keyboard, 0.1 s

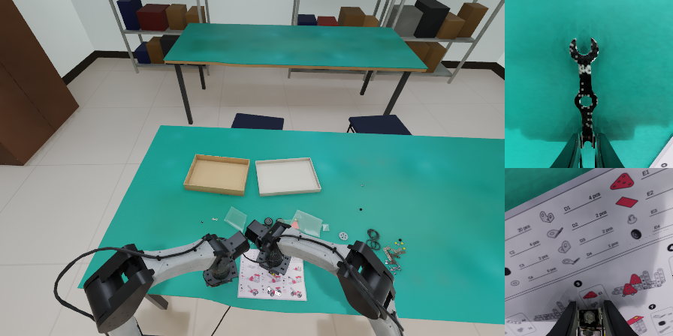R 72 869 296, 2 100 -1, 90 -2 -43, 18. L -99 864 257, 0 100 0, 96 0 28, 12. Camera 883, 0 75 66, 100 0 0

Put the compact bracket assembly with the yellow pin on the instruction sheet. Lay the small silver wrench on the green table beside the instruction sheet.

R> r5 z15 L> r5 w1 z13
